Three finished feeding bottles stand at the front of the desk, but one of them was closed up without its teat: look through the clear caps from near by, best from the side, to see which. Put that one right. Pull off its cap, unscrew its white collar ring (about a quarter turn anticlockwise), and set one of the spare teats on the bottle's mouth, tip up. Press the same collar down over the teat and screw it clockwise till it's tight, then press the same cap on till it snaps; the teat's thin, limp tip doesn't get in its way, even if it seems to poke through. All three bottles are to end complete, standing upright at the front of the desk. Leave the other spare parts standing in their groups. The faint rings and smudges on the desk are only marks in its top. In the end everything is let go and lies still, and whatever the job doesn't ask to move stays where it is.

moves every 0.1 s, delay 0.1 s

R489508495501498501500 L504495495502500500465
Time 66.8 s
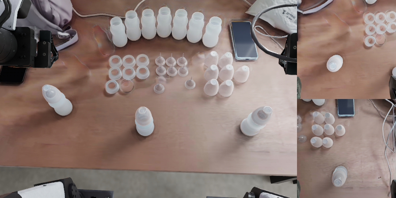C565 R569604317500588547600502496098 L432607323503590543600499495098

R478516489503497501500 L508490491504500501465
R466523489509497501500 L511492490504499501484
R460525491514500501500 L514493490503499500500
R454533493517502503500 L518498491500497499500
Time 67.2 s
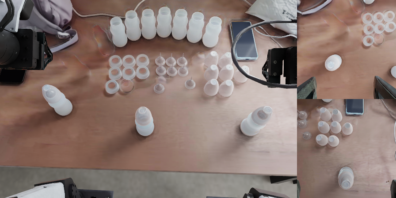C565 R558612315497584554600501504098 L435606321503589545600500494064

R452540494518504504500 L522503491498497499500
R449541493519505506500 L528506489497495499500
R450537493521507507500 L531506488497494499500
R450529491523508511500 L533511490495492499500
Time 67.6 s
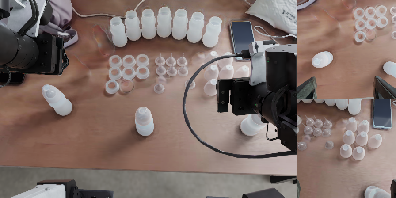C565 R535627314487568572599504514098 L445609319504591540600499492064

R451523490523509513500 L533517494492491500500
R452521485522508514500 L534518493491490500500
R453522482521508513500 L534517493492490500500
R459520476520508513500 L533515491493490500500
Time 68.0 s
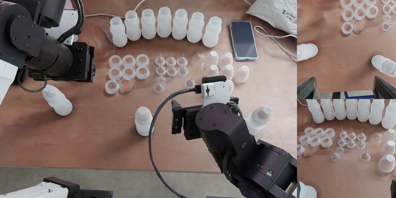C565 R511635308472544585596515524098 L458614315503595531600499494064

R465518472519508512500 L533514490494489500500
R475517472518507509500 L535507494496489498500
R483519473517507506500 L538501497498489496500
R492527476515507499500 L538503498497489496500
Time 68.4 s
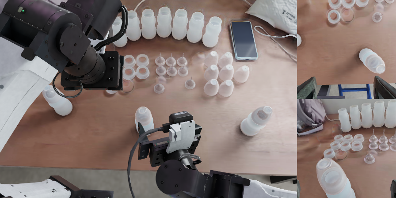C565 R494642297464522591592524531098 L471619311501597523600499499064

R498533479513506492500 L538505497496490496500
R505537483513505487500 L532519492491490499500
R509537486512504484500 L528530488487490502500
R517536489511502480500 L524530488487490501500
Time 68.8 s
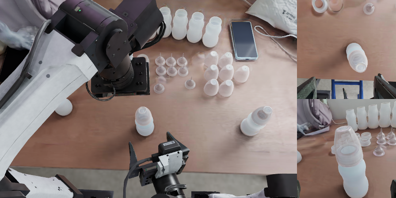C565 R491656289465513593594512533098 L482627309497599513600502507064

R521532490510500480500 L521530489487490500500
R518522494508501484500 L515523492489491498500
R512516498506503487500 L513519494490493497500
R499504504504505497500 L509514495493495497500
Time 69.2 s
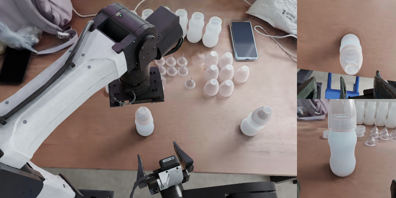C565 R495664287466512593594495534098 L486634306495600502599505513064

R490498507503507504500 L507511497495496497500
R488496506502506505500 L505506498497497498500
R493496505501504503500 L505503499498498498500
R499497504501503502500 L504502499
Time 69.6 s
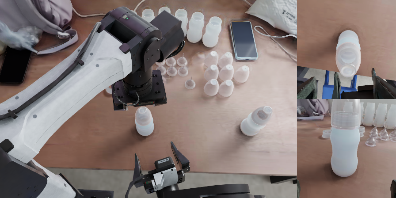C565 R493664287469510594595497532098 L486636306496600499599504515064

R499497503501503502500 L503502499
R499497503501503502500 L503502500
R499497503501503502500 L503502500
R499498502 L503501500
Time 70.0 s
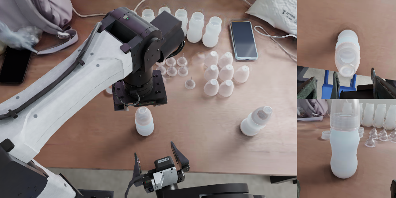C565 R493664288470509595595498530098 L487636306497600498599504515064

L502501499
hold
hold
hold
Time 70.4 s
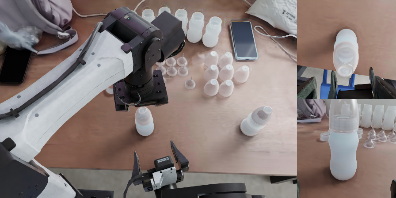C565 R493664288471508595596498529098 L487636305497600498599503516064

hold
R492496495500503503494 L499502499501500499500
R484492491500507505494 L498503498503500497500
R483489501500514510487 L498513497503500498500
R485484513501520517487 L498520497503500498500
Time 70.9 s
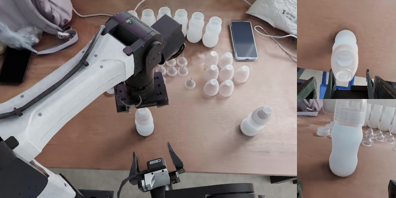C565 R489665288479510597596487523087 L488641306498600499599502516064

R502496521501516513487 L498521498
R516504524501510510487 L497520498
R517510523501504499491 L498518498500500500500
R515514522500500485500 L498520498498501502500
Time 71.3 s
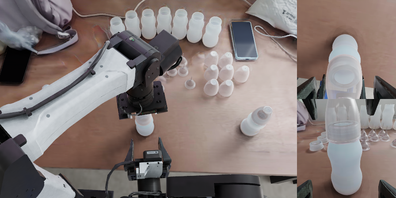C565 R491664297494506600600505506069 L487651305498600499599502516064

R496506522499498487500 L498512499
R483500523499496493500 L498506499
R481499520499495496500 L499501500
R485501517499494496500
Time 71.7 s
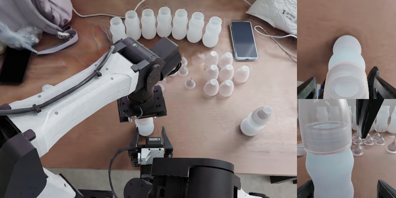C565 R489664304496506600600502504069 L487653305497600497599504516064

R490503509499495495500
R492503503499495496500
R492502499499496498500
R494502499499496499500
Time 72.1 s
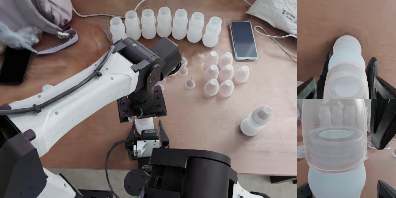C565 R488664307494506600600499506069 L487653305497600497599504516064

R495502499499497499494 L500499500500500500494
R495502499499497499494 L500499500500500500494
R496501499500498499487 L500499500500500500487
R497500499500498500487 L500499500500500500487
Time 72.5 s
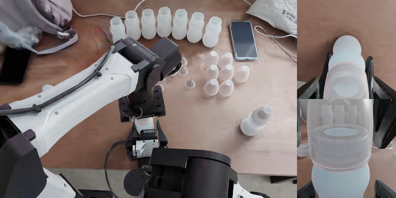C565 R487665307492507599600498508058 L487653305497600497599504516053

R498501500500499500487 L500500500500500500487
R499500500500499500487 L500500500500500500487
R500500500500500500487 L500500500500500500487
R501500500500500500487 L500500500500500500487
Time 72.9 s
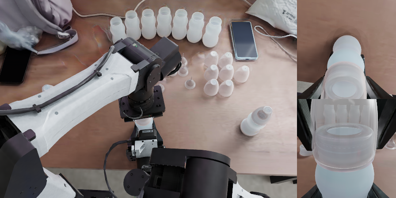C565 R487665307491507599600498509045 L487653305497600497599503516043

R501500500500500500494 L500500500500500500494
R501500500500500500494 L500500500500500500494
R501500500500500500494 L505487506503500498494
R501500500500500500504 L510475512505500496504
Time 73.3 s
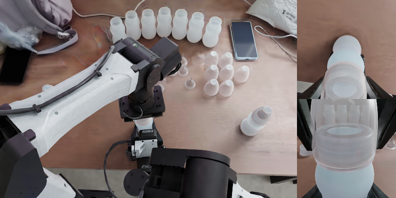C565 R486665307491507599600498509045 L487653305497600497599503516044

L511465512505500495500
R501502500 L509458512506500495500
R501502499 L502455517506498495500
L494455520505497497500
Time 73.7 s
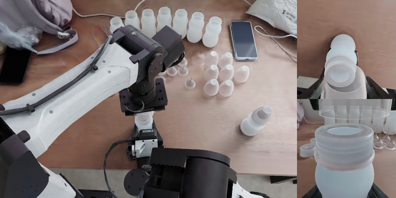C565 R486665307491507599600499509045 L489643307499600498599502516044

L491470532504497497500
L491486540504498498500
L486524538499500502500
L482550534496502503500
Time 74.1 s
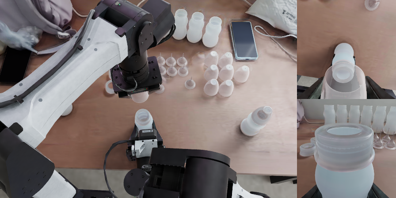C565 R486665307491507599600498509045 L485639317500600500598500521044

L483566527496502503500
L484573518495502504500
L490565509497502503500
L492556503497502502500
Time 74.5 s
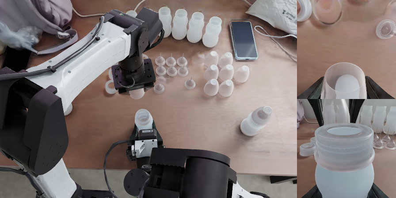C565 R487665307491507599600498509045 L482662327499600498598501520044

L493542499498501502500
L494532498
L500522496499502501500
L505516493499504501500
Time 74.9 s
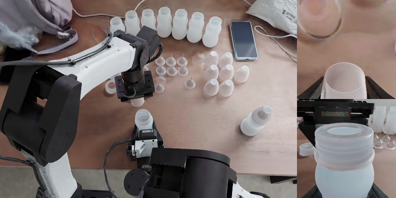C565 R487665307491507599600498509045 L481673326498600497598502519044

L505510494499503501500
L503507495
L501505497
L501504497
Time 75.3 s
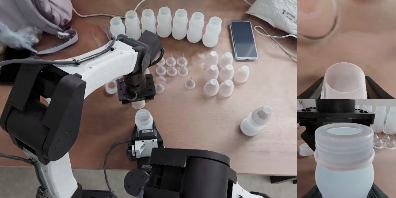C565 R487665307491507599600498509045 L482675325498600497598502517044

L501504497
L501504498
L500504498
L500502499
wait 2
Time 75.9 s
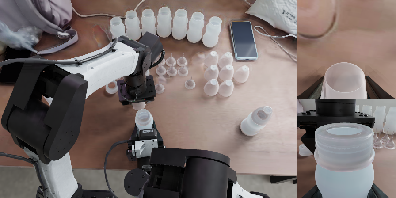C565 R487665307491507599600498509045 L482676325498600496599503517044

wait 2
L499500500500500500527
L499500500500500500527
L499500500500500500514
hold
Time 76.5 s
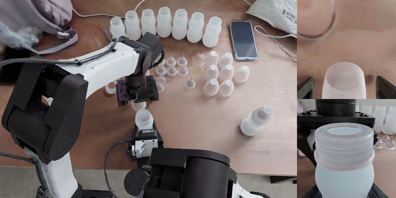C565 R487665307491507599600498509045 L482676325498600496599503517069

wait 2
L505478510505500498500
L511456519510500495500
L511437517511501494494
L510423512511503494494
L511415494510516495490
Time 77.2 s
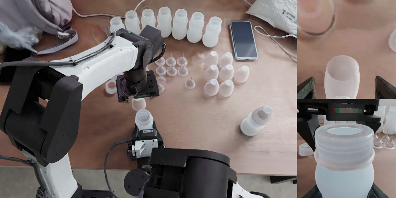C565 R487665307491507599600498509045 L483665326498600498599502516064

L514414480510530496493
L516418468512543496500
L517421464514551495500
L510454464507543498500
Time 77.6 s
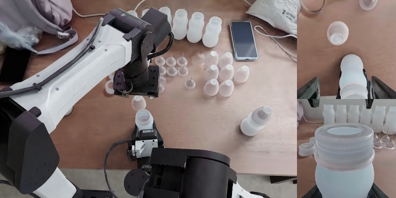C565 R487665307491507599600498509045 L486642314500600501598500479057

L503486466501533501500
L500513480497519504500
L498526489495510505500
L500516498498504503500
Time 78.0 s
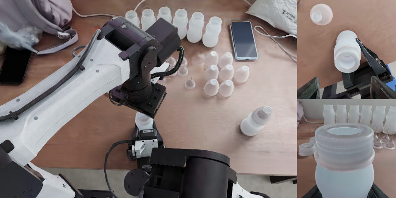C565 R487665307491507599600498509045 L486642305498600499589501454057

L500508499499502502500
hold
hold
hold
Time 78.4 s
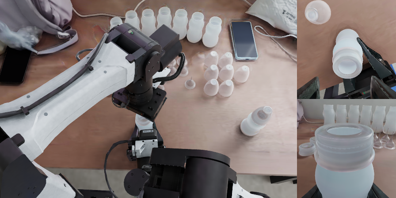C565 R487665307491507599600498509045 L486645305496600498588502453057

L502504501
L503510501501501499500
L501515500
L500517499
L500514499
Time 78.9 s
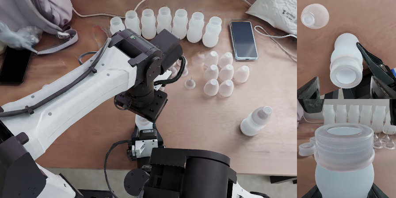C565 R487665307491507599600498509045 L487650306497600499588502452057

L500512499
L500507499
L500503499
L500501499
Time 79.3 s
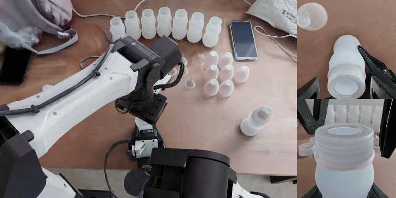C565 R487665307491507599600498509045 L487652306497600499588502452057

hold
L500501499500500499494
L501500500500500499494
L500499500500500499487
L501498500500500499487
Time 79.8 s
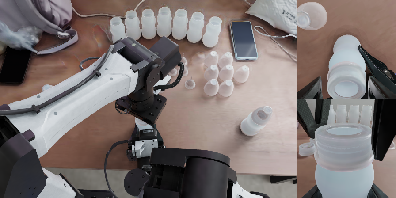C565 R487665307491507599600498509045 L487653305497600499588502452047

L501498500500500499487
L500499500500500500487
L499499501500500500487
L499499501500500500487
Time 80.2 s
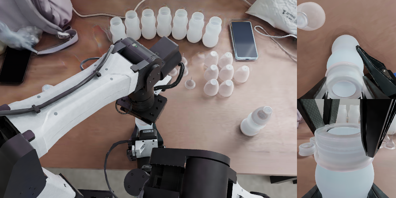C565 R487665307491507599600498509045 L487653305498600498587501452037

L499499501500500500494
L499499501500500500494
L500499500500494500494
L500499500500488500504
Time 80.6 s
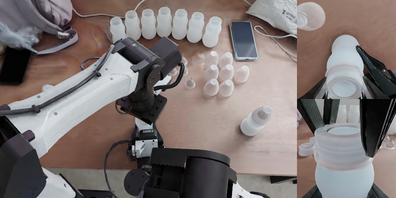C565 R487665307491507599600498509045 L487653305498600498587501451038

L500499500500472500500
L500499500500457500500
L500499500500446500500
L499499501500440500500
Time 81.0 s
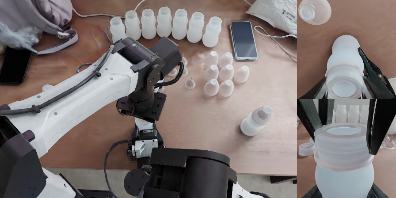C565 R487665307491507599600498509045 L487653305498600498599502486038

L499498501500437500500
L499499501500436500500
L505490507502436497500
L511481513504437494500
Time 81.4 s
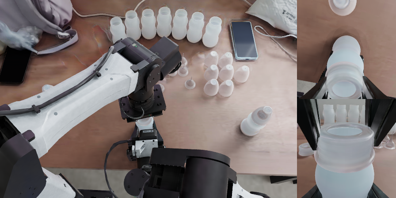C565 R487665307492507599600498509045 L488653305498600497590503543038

L511481513505448494500
L510482513505458495500
L508479512505472496500
L507476510505483497500
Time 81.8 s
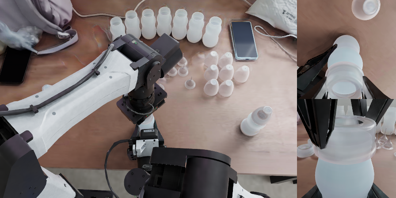C565 R488665307493507600600498507045 L489650305500600497570503572038

L507469511505490497500
L507464510504494497500
L516473518504499498500
L527484526503502498500
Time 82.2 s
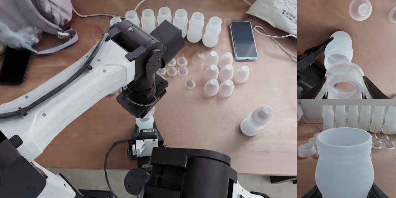C565 R487665307492507599600498508045 L491640308503600501566498576038

L538508535501507500500
L545524539501511501500
L537549530498512503500
L528567522497510504500
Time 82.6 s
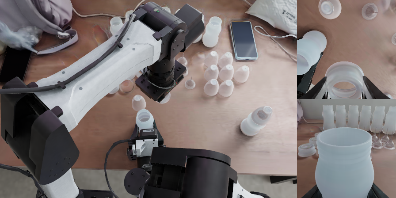C565 R487665307492507599600498508045 L504648320502600500571498570038

L515565511496507504500
L507561503496504504500
L502546498497502503500
L500536496498501503500
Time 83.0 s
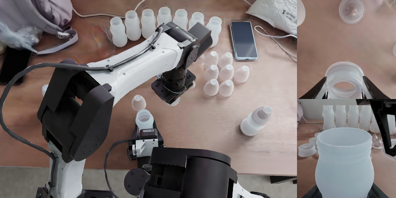C565 R487665307492507599600498509045 L508667324501600499575501566038

L499526495498501502500
L499522496
L499516496
L499512496
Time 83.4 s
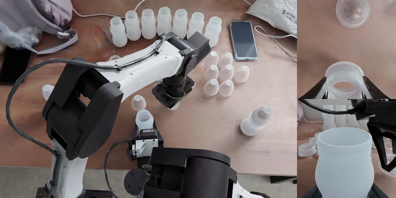C565 R487665307492507599600498509045 L508672324500600498575501566038

L499510496
L499509496
L499508496
L500505498
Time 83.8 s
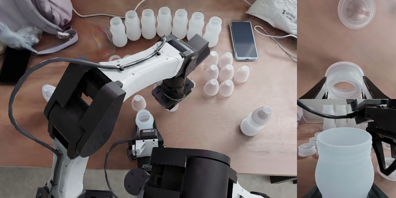C565 R487665307492507599600498509045 L508674323499600497575503566038

hold
hold
hold
hold
L500500500500500500528
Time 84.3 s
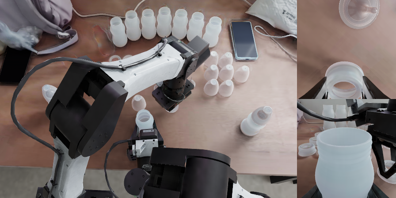C565 R487665307492507599600498509045 L508674323499600497575503566044

L500500500500500500528
L500500500500500500515
hold
hold
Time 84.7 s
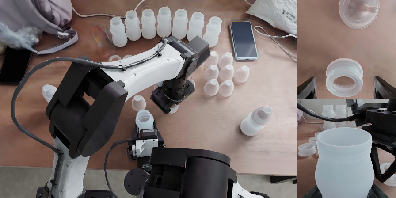C565 R487665307492507599600498509045 L508673323499600497576503565064

hold
L507477507505500497500
L514454515509500493500
L504442524509502493494
L493434533510505493494
L475448545508520496487
L462463558506534499487
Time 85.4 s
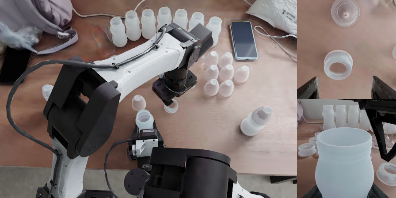C565 R487665307492507599600498509045 L507663328501600500579500561054

L467479552505540500491
L477495541504541501500
L490515511499532503500
L500525490495523504500
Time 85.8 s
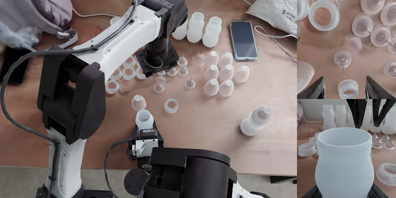C565 R487665307492507599600498509045 L497662341500600500596500529045

L501518487496513503500
L501511491497507502500
L500502498500503500500
L499499501
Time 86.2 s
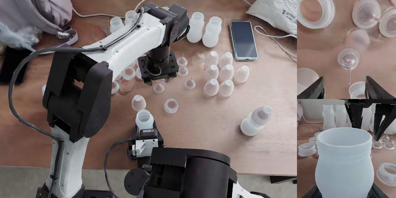C565 R487665307492507599600498509045 L497666338497600497598503521045

L499498501
L499497501
L499496501
L499496501
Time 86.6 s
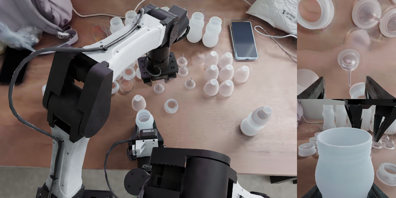C565 R487665307492507599600498509045 L497667338497600497598504520045

L499496501
L499496501
L500497501
L500497501
L500497501
L500497501
L500497501
L500497500
L501497500
L501497500
L500497501
L500498501
hold
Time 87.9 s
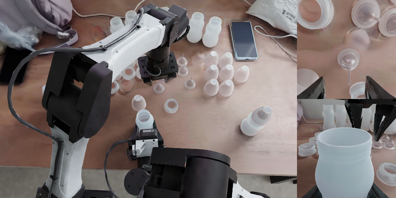C565 R487665307492507599600498509045 L497666338497600497598503520045

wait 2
L502506502499501500500
L503513503
L503521504
L502530502
L499533496496501502500
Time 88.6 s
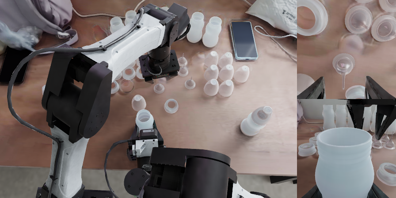C565 R487665307492507599600498509045 L499668340500600501598499519045

L497534494495501503500
L497529494494500503500
L497525494494500504500
L497522494494500503500
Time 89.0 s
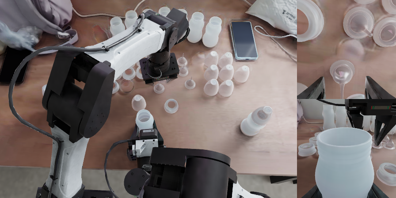C565 R487665307492507599600498509045 L499671340500600501598500519045

L497520495495500503500
L497520495495500503495
L498520495495500503495
L498517495495500503494
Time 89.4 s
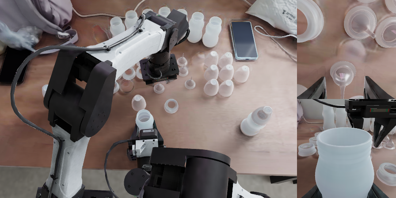C565 R487665307492507599600498509045 L498673340499600499598501519041

L498510497497500502494
L499503499499500500494
L500500499500500500494
L500499499500500500494
